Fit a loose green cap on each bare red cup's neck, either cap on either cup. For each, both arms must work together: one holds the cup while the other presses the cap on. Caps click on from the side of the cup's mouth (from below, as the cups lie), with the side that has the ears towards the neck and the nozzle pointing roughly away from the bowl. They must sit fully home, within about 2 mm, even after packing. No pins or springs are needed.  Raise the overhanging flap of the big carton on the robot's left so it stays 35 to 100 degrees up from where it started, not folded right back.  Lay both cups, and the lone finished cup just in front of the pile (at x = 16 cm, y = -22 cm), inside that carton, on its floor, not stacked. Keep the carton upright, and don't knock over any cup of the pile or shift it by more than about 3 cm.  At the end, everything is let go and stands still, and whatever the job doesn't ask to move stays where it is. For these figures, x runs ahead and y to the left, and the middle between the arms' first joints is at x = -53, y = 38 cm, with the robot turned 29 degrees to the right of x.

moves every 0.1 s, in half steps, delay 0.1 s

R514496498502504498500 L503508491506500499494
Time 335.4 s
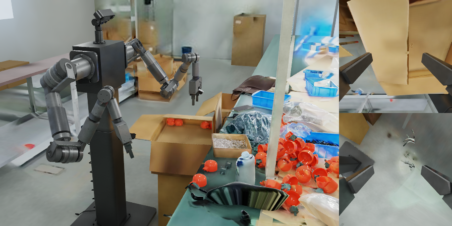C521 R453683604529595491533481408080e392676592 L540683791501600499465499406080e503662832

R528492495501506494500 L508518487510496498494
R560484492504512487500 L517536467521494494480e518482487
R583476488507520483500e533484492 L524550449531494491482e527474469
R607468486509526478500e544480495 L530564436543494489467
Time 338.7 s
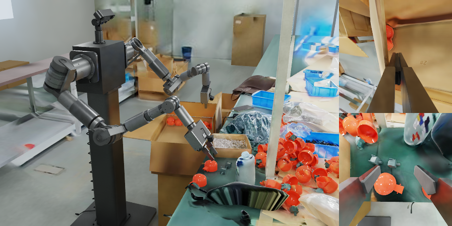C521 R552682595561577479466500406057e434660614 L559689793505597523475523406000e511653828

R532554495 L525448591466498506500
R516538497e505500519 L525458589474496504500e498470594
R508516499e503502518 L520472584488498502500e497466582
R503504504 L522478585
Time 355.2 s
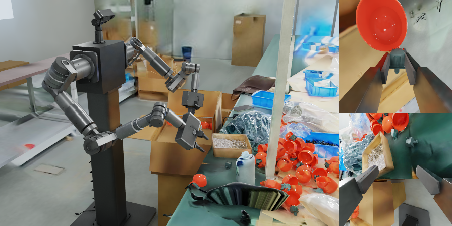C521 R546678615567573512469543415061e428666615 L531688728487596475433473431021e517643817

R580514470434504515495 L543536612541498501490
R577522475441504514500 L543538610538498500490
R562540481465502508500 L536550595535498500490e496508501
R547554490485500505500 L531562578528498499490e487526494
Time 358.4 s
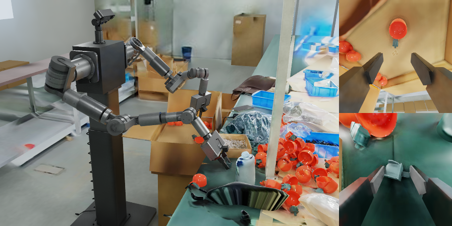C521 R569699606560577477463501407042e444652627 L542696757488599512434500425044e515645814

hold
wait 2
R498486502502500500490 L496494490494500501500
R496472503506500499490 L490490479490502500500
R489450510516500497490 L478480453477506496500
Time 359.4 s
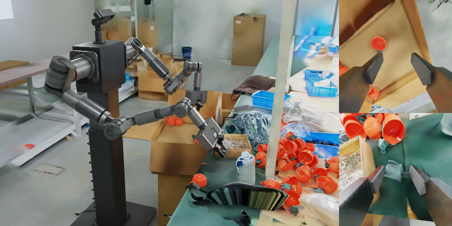C521 R560684616564577502463532413042e439658627 L533686737493597479427481435044e511652816

R411478562577506487490e436574529 L446450394447516489500
R405482565579506487490e431574546 L445450392448516491500
R406480569581506486490 L446450394448514491500
R406482569581504486490 L444450394448514491500
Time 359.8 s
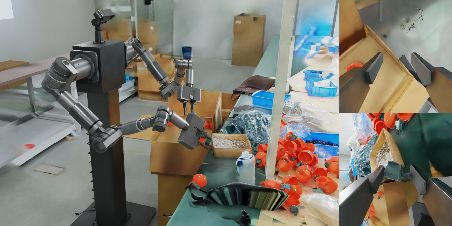C521 R542677629572558539467578447042e425671633 L523675714497582443418465455044e503662815

R406482569579504487490 L442452394448516491500
R406484569579504489490 L442452394448516493500
R406482571579504489490 L442452394448516493500
R408480570579504489490 L446458396452514492500
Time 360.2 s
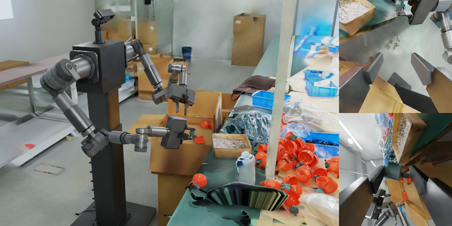C521 R523671643577519561476597500041e410681650 L512663691494554416411460481044e492672811

R408482570579504489490e402524604 L450468397459512495500
R423486562567504491490e407518585 L463492403473508498500
R434498552552502495490 L475514409486504500500
R457494536536500496490 L484516432
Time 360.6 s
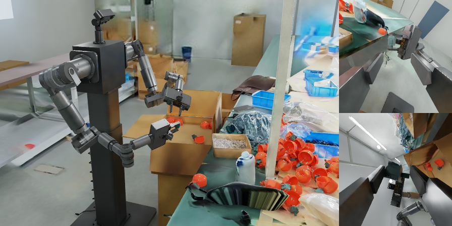C521 R507666655579483559484587547041e394685667 L505659671490534407408460495044e483677803

R473496523522500498490e457506521 L488514455e511488484
R489498510510500498490e467510499 L495506481e518490499
R493508507 L500504498
hold
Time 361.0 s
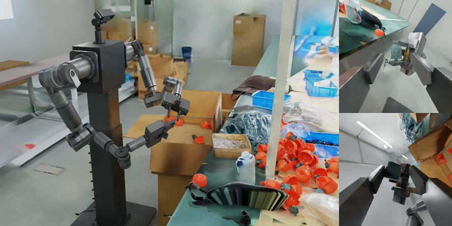C521 R503665658579476557485582555041e389685672 L503661665489533406409460496044e483676799

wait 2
L501504492502498498500
L499510484
L494512475502498498500
L495512470e513490494
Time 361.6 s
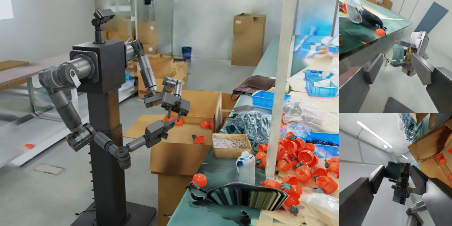C521 R503665658578476557485582555041e389685672 L504662663491535407408461494044e483676798

L494508475e522486500
L499510484
L500506490500500500466
L499502494500500500466
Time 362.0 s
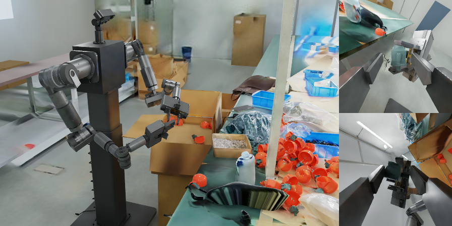C521 R503665658579476557485582555041e389685672 L503665658492535407408461493027e485674797

L500500498500500500483e511494506
L500500500500500500490e512494508
L502500500500500498490
L500500500500500500490
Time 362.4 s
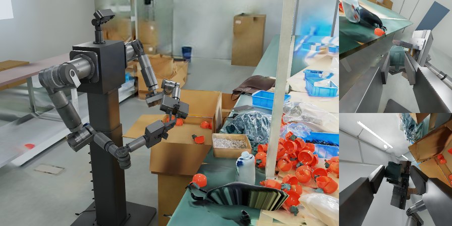C521 R503665658579476557485582555041e388685672 L502664658491535407408461494021e486673797

hold
R500500498500500500524
R497500496500500500524
R486504488500500500511e467516475
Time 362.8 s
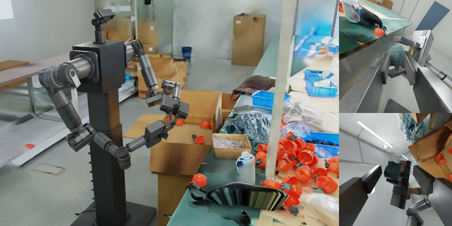C521 R503665658579476557485582555058e388685671 L502664658492535407408461494021e486673797

R475508482e453522463
R460522464492498501500
R454522445486498500500
R483518422461494498500
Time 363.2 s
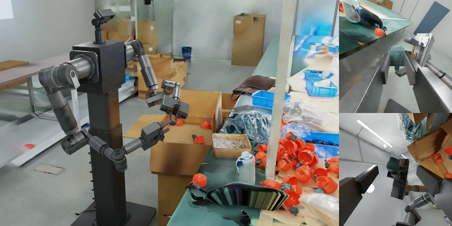C521 R496668652578478559485584552064e383689659 L502664658492535407408461494021e486673797

R513516409440490496500e529514345
R534508389426488492505e552498315
R539510384417486492505
R542504377414484492500
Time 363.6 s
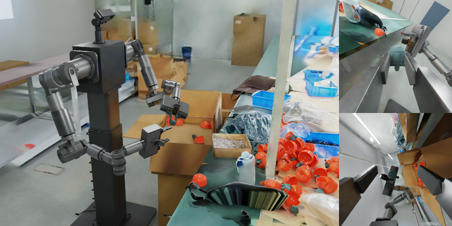C521 R499671635572503569486598511068e388689635 L502664658492535407408461494021e486673797

R542502377415484492500
R544500375415486492500
R542502377417486492500
R542500377417484492507
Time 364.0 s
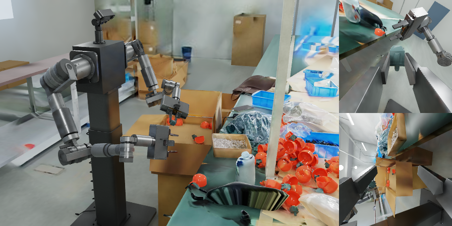C521 R509675609564546561495582444069e401677603 L502664658492535407408461494021e486673797

R543500379417486492507
R543498379417486492500
R541500382417486492500
R541506394426486492500
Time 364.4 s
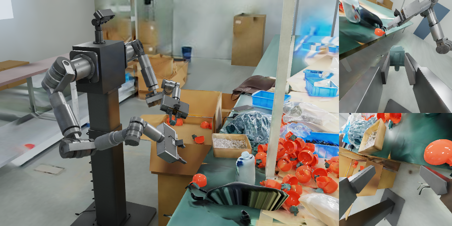C521 R518676584563571532508534406075e408665588 L502664658492535407408461494021e486673797

R539516408434488495500
R539538445459494497500
R539554477480496499500
R530554495492498501500
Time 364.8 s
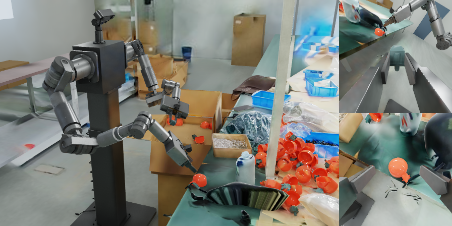C521 R526684570564576510514501401075e410662585 L502664658492535407408461494021e486673797

R521540505
R509520505
R502506502
hold
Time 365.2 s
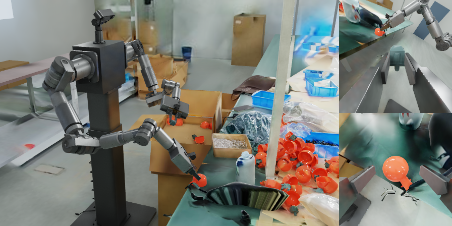C521 R528689571563577510514501401075e411662587 L502664658492535407408461494021e486673797

hold
R505512503
R509524507
R516540510
R522548509
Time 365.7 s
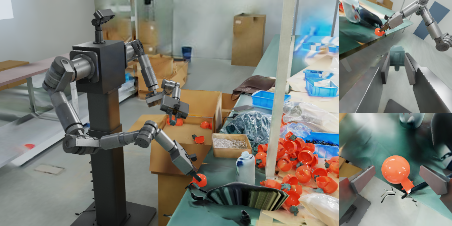C521 R530692571564577509514500401075e411663588 L502664658492535407408461494021e486673797

R517538507
R511524506
R506512501500500500460
R504506501500500500460
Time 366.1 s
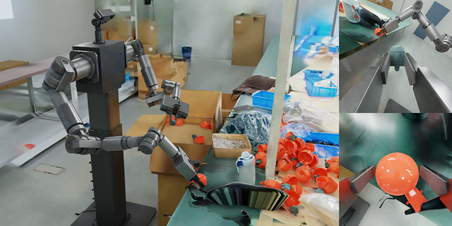C521 R533699572563577509514500401058e413664590 L502664658492535407408461494021e486673797

R502502500500500500460
R500502500500500500460
R500500500500500500460
hold
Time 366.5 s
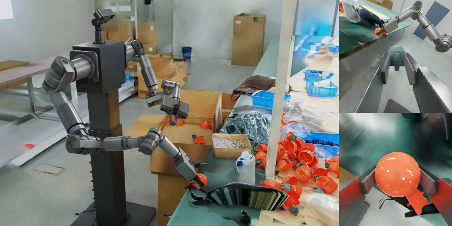C521 R533699572564577509514500401058e413664591 L502664658492535407408461494021e486673797

R508496513 L500500500500498502490
R516494526 L500500500501498506490
R515466528506502501490 L500500500502498512490
R510438525512502502490 L502500500503494518490
R504416526523504502490 L502500498502492526490
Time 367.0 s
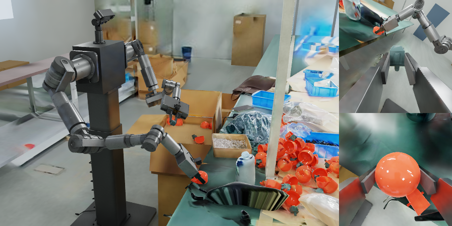C521 R535694577562578512513505401058e416662591 L503664658491535407412454491021e486673797

R495412533535508504490 L500500498503490532490e508494501
R483430556552510509490 L500500500506490537490e512490502
R473450578567512511490 L502502502507490539490
R467468593575516514490 L502500500505488542490
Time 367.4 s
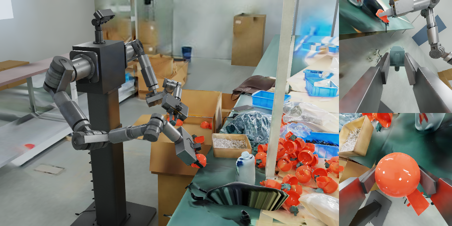C521 R532679589559572536504542409058e420659592 L503664658488536407428432483021e486672796

R462480600580516515490 L500498498505488542490e506496497
R461484604582516515490 L500500498507488539490e512492502
R460486602582516517490e479558570 L504502501506490534490
R461486604582516517490e474564586 L502500500504492526490
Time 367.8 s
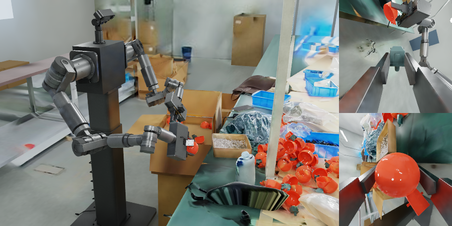C521 R524674610558548565487585449058e417667602 L503665658485536408453416475021e486672795

R461484608584516514490 L500500500504494522490
R459486606582514515490 L498500498501496516490e520490513
R459488606582514515490 L502500500502496510490e528486520
R470486600567512513490 L505506503
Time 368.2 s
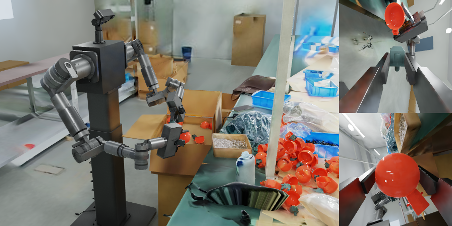C521 R517669628563515576475597501058e411678619 L502664657484535408464411472021e487671795

R479486595553510511490
R492482570531506505490
R498488551517502503490 Le518490513
R502492524506500501490 Le518490513
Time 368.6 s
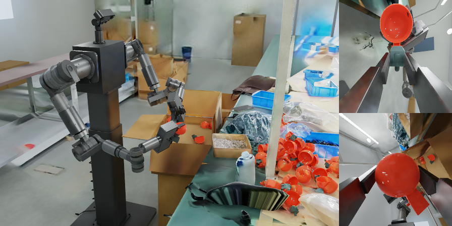C521 R514666646567495574470589534058e405685640 L502664657484536408465411471021e490670796

R499496508 L503504504
hold
hold
hold
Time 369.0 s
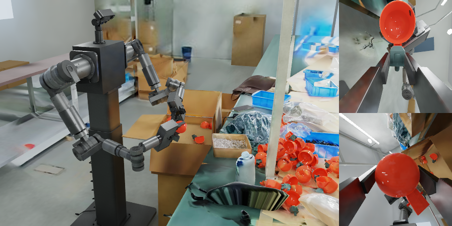C521 R514666646567494574470589535058e404685642 L503665657484536408465411471021e491669797

hold
hold
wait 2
L498502490498498498490
L497504480496498499490
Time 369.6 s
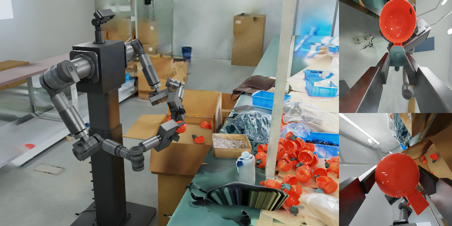C521 R514666646567494574470589535058e404685642 L503665657485536408464411471021e491669797

L494506479498498498490
L496506478498498498490
L495506481
L495508483
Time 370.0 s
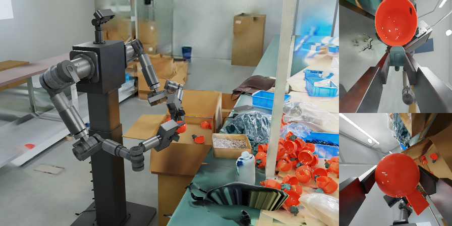C521 R514666646568494573470589535058e404685642 L502666653486535407464411472021e489670795

L497506484e509490494
L500504486e512488496
L501504494
L500500498
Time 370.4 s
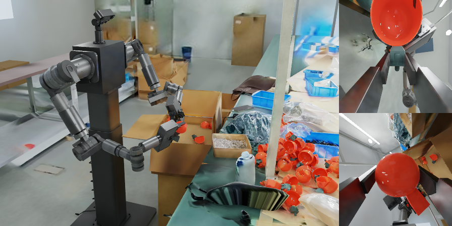C521 R514666645568494573471589534058e404685641 L502667650486534407464411472021e490669793

L500500498
hold
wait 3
R500500500502500500523
R498500498502500500523
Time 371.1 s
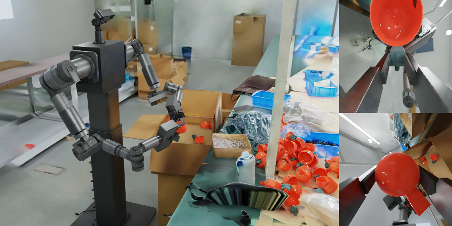C521 R514666646568494573471589535061e404685641 L502667650486534407464411472021e490669793

R488502488500500500516 L503494516
R478502475 L505490532
R473506460494502501500 L512492561508500499490
R473510446490504500500 L521498586516502497490
